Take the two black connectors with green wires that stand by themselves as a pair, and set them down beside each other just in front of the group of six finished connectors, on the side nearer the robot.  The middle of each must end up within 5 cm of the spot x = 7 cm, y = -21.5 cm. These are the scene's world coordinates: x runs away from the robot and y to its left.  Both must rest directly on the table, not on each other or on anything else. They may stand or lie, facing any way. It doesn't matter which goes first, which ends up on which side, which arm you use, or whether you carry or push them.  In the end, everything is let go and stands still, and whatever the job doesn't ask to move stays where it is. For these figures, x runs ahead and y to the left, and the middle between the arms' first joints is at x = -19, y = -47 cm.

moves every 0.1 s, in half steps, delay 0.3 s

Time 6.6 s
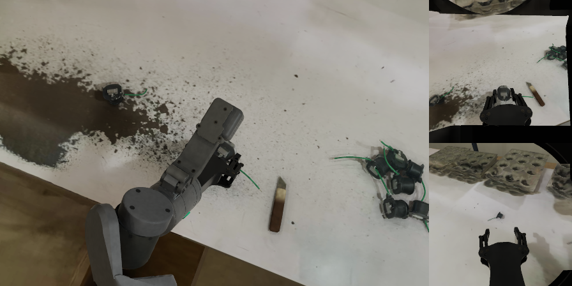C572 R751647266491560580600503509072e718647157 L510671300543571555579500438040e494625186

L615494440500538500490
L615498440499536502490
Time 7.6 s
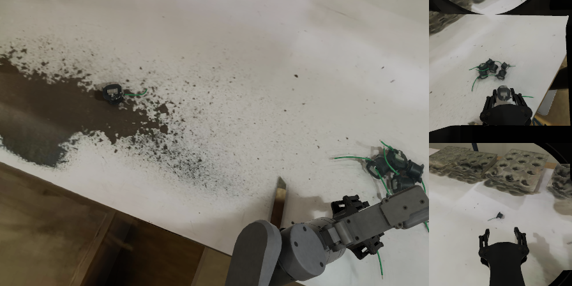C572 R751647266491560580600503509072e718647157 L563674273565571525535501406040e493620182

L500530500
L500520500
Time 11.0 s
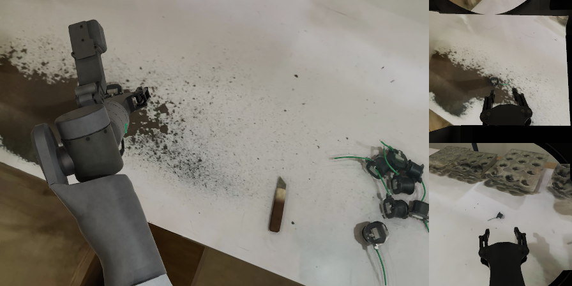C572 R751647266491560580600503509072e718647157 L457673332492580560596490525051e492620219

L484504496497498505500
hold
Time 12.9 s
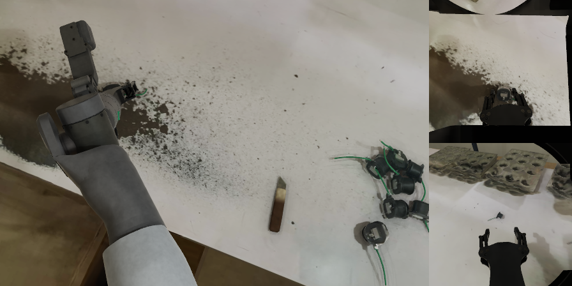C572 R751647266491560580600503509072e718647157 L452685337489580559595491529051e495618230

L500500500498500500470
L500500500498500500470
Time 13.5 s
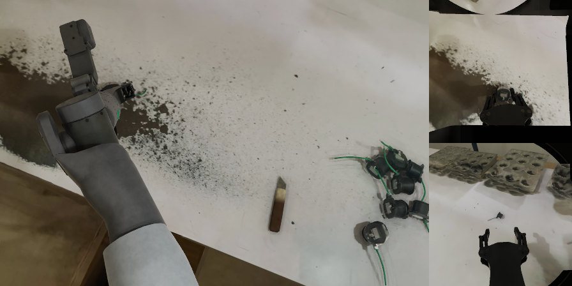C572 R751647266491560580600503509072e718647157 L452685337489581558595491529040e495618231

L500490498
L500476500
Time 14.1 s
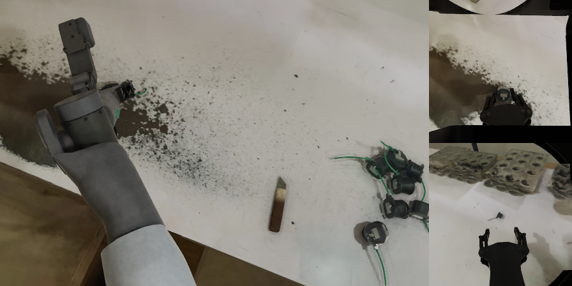C572 R751647266491560580600503509072e718647157 L452681337490581558595491530040e494616229

L505482495
L502494500
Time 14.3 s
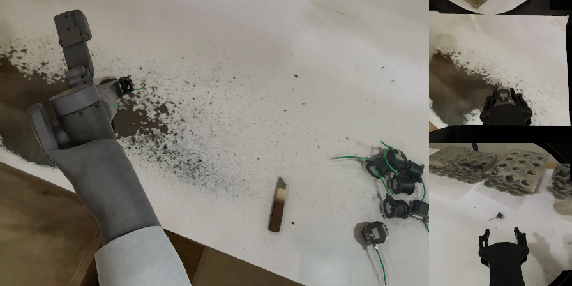C572 R751647266491560580600503509072e718647157 L453676337490580558595491530040e493614228

hold
hold
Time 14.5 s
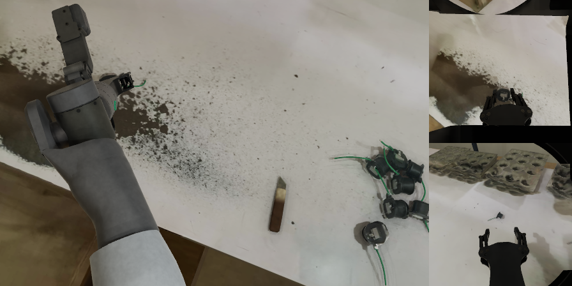C572 R751647266491560580600503509072e718647157 L453674336489581558595491529040e493612227

hold
hold
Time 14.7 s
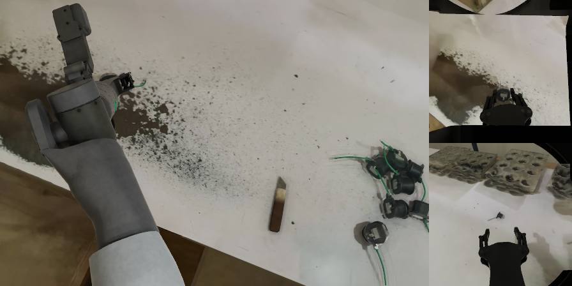C572 R751647266491560580600503509072e718647157 L453674336489581558595491529040e492612227

L516498490500504500490
L534496481500510500490
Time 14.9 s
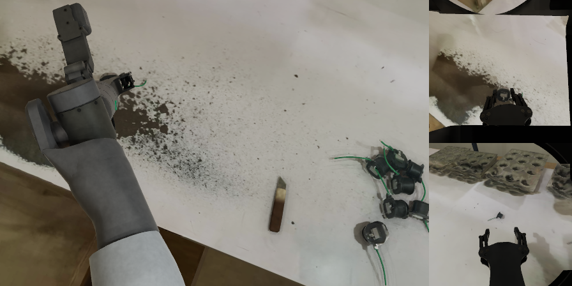C572 R751647266491560580600503509072e718647157 L453674336489581558595491529040e492612226

L561498464499520502490
L584502450500526500490
L603496443501536498490
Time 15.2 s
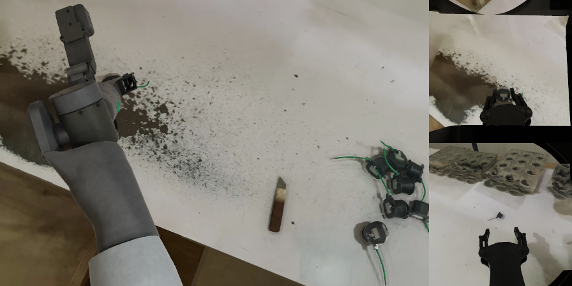C572 R751647266491560580600503509072e718647157 L457673335491580559596492526040e492613223

L612492438501542498490e495514423
L612494436502544500490
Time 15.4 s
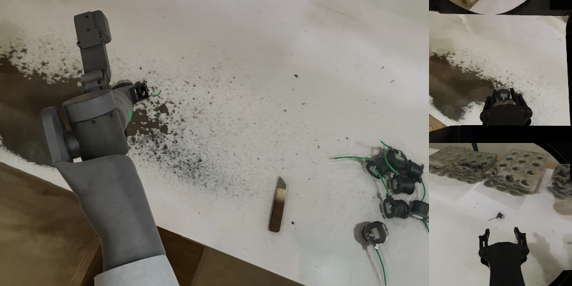C572 R751647266491560580600503509072e718647157 L465674330496581558598493517040e491618217

L607498435500546500490
L604498438498546500490
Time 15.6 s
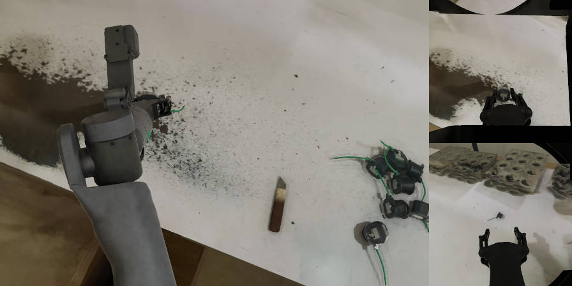C572 R751647266491560580600503509072e718647157 L477673324506580559600491501040e491620209

L600498439500546502490
L598498440500544500490
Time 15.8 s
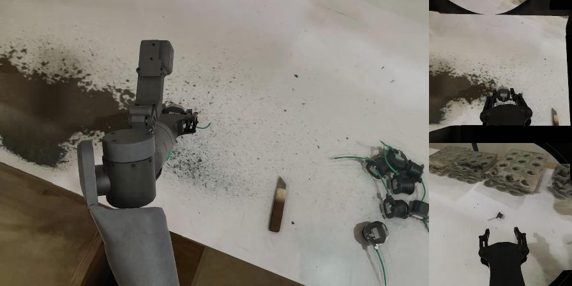C572 R751647266491560580600503509072e718647157 L488672317516580557598491484040e490620203

L596498440498544500490e496468470
L595496443500546500490e496468478
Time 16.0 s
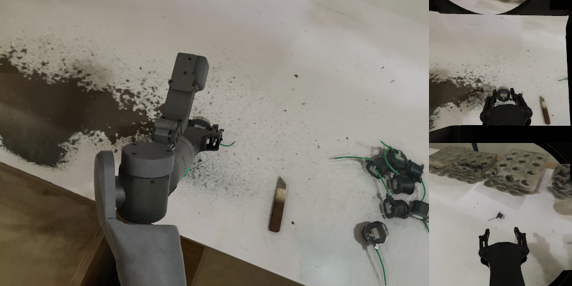C572 R751647266491560580600503509072e718647157 L499672311525580554594492468040e490618198

L594500441498546500490
L594500441498546500490
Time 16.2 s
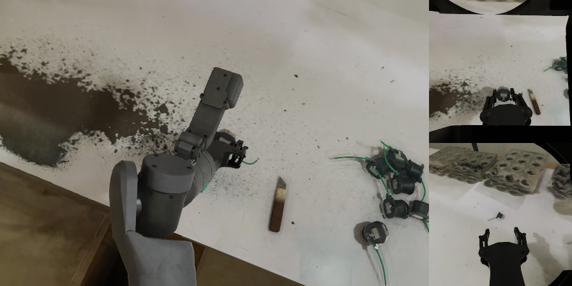C572 R751647266491560580600503509072e718647157 L509671305534580549588492453040e489616195

L597496442500546500490
L599496442500546500490e500502498
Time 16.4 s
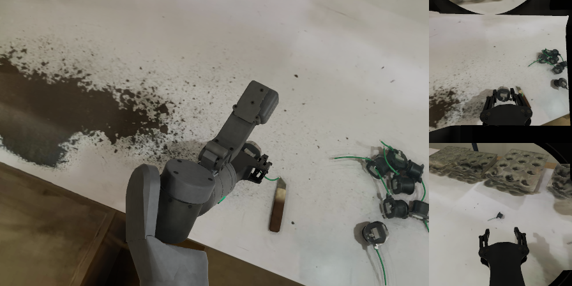C572 R751647266491560580600503509072e718647157 L519671299542580542579491439040e489613193

L601496441500546500490e500506506
L608494439500546498490
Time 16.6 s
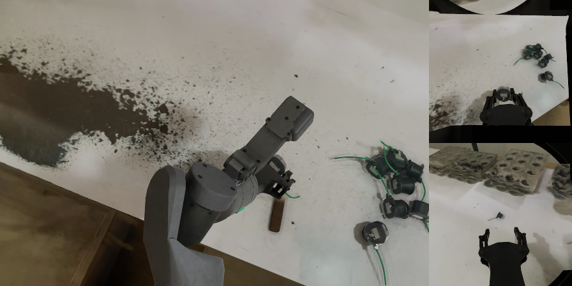C572 R751647266491560580600503509072e718647157 L529671293548580535567491426040e489612192

L612496436500548500490
L613500432500546500490
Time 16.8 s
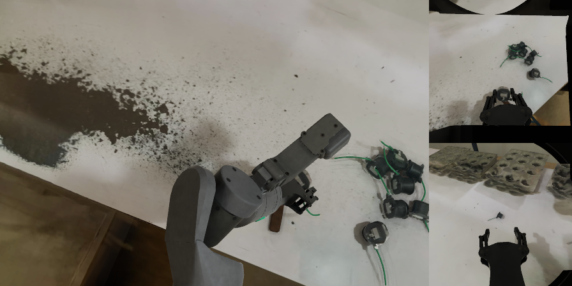C572 R751647266491560580600503509072e718647157 L539671287553581526554492416040e489612193

L614502430500544500490
L603514436500538500490
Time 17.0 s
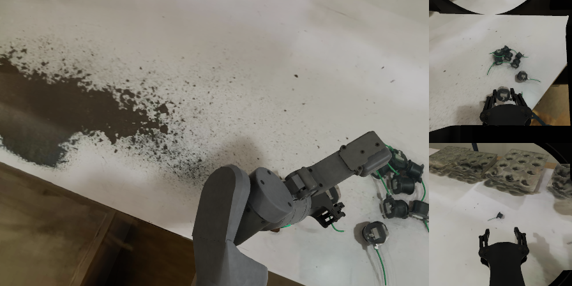C572 R751647266491560580600503509072e718647157 L550670281557581517539492408040e489611195

L591526444498532500490
L565542457498520500490
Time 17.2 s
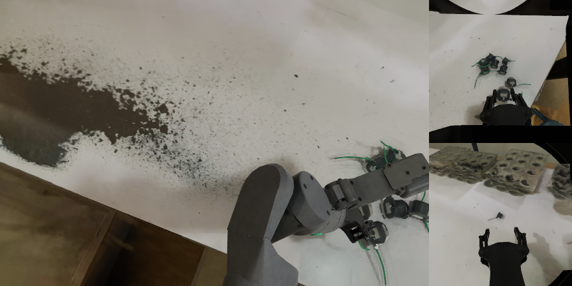C572 R751647266491560580600503509072e718647157 L562670275559581508525492403040e488610199

L545554468498512500490e502500531
L521552478496506499490e501506518
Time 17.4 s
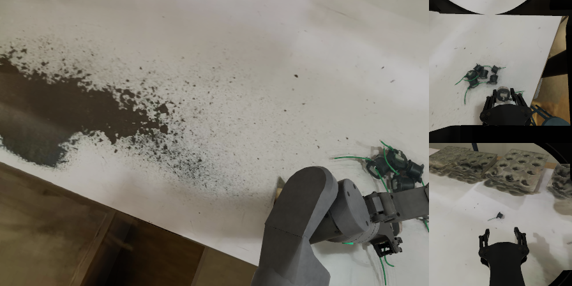C572 R751647266491560580600503509072e718647157 L571672270559581502514492401040e488609203

L510540491
L502530500
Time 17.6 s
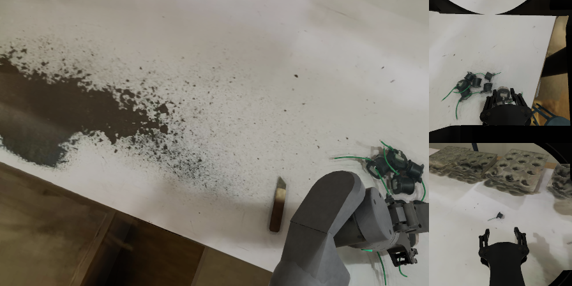C572 R751647266491560580600503509072e718647157 L576678266559581499510492401040e488608207

L501520498
L500510498500500500514
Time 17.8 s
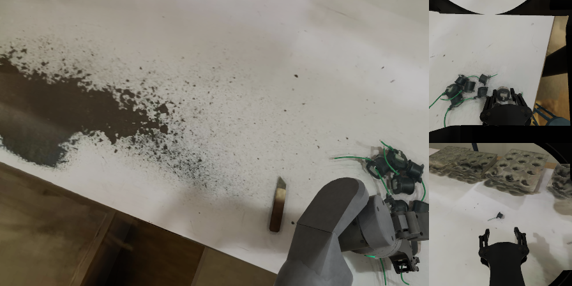C572 R751647266491560580600503509072e718647157 L577682266559581498508492401040e488609208

L500506498500500500513
L500504498500500500510
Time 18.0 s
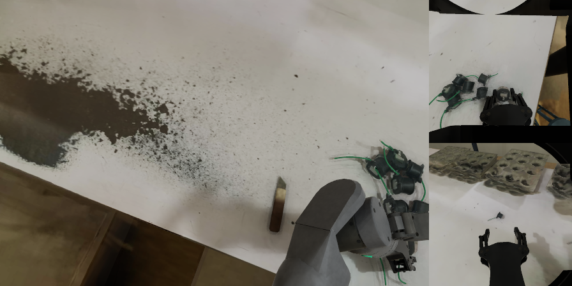C572 R751647266491560580600503509072e718647157 L578684266559581498508492401040e488608209

L499502496
hold
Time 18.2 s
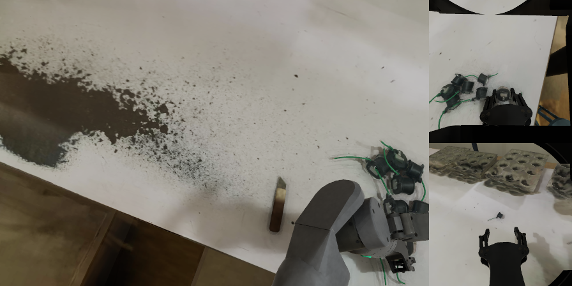C572 R751647266491560580600503509072e718647157 L578684266559581498508492401050e488608209

hold
hold
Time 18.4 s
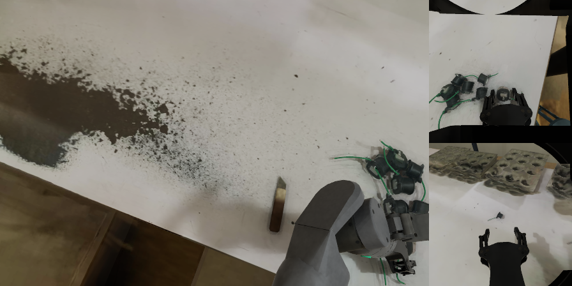C572 R751647266491560580600503509072e718647157 L577685266559581498508492401051e488608209

hold
L496486499
L490474501
L482454509
L476438510
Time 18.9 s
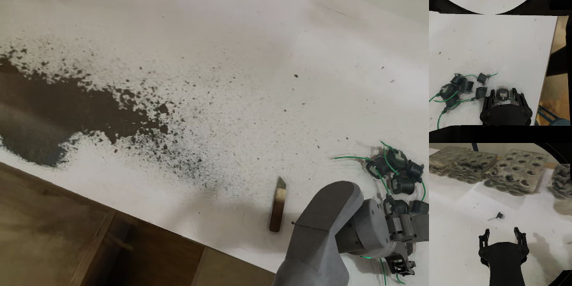C572 R751647266491560580600503509072e718647157 L577684265559581498508491401051e488609208

L474432519
L473434523
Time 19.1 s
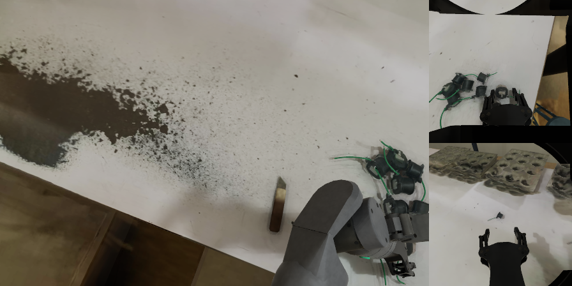C572 R751647266491560580600503509072e718647157 L575680264559581497508490401051e488609206

L477448522
L481462521
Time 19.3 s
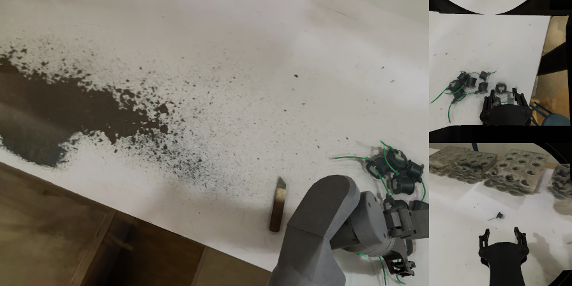C572 R751647266491560580600503509072e718647157 L573673265559581497507490401051e488610204

L489480513
L496492509
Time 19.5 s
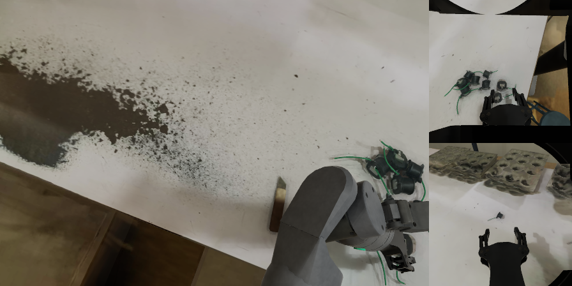C572 R751647266491560580600503509072e718647157 L570668267559581497508491401051e488611203

L499498504
L499498504
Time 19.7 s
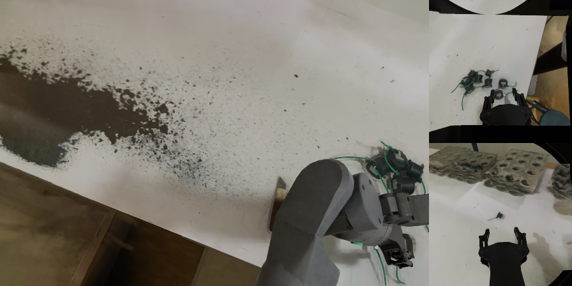C572 R751647266491560580600503509072e718647157 L569666268559581498508491401051e488611203

hold
hold
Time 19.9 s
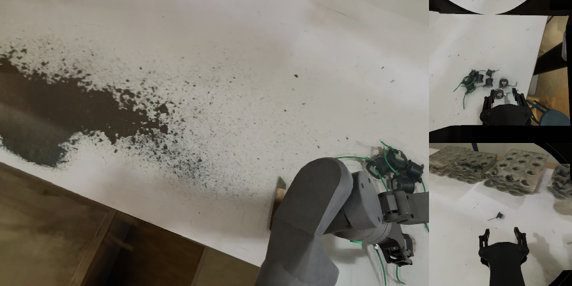C572 R751647266491560580600503509072e718647157 L569666268559581498508491401051e488611203

hold
hold
